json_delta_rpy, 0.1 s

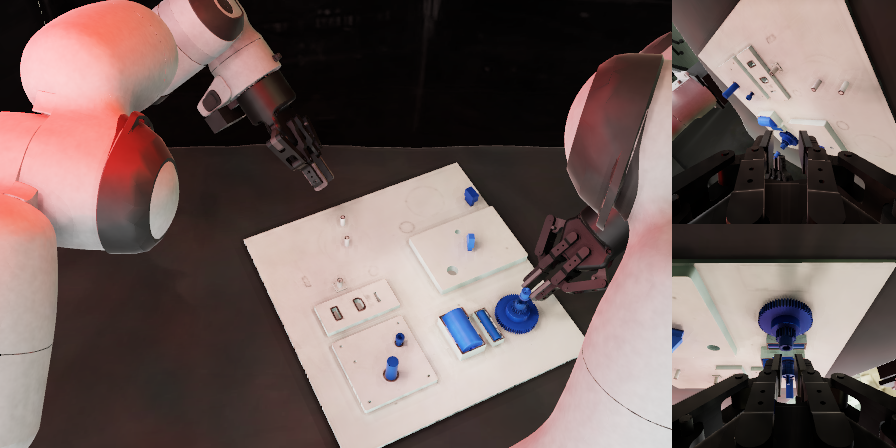R 404 -352 81, -28 64 -71, -92 -39 0, 12. L 572 -51 133, -59 -54 -60, 80 -29 -53, 24. Camera -128 -50 961, 59 -2 -81, -4 -100 0

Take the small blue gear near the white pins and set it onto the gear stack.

{"right": {"position": {"x": 0.5, "y": -0.2, "z": -0.7}, "grip": 0.00}}
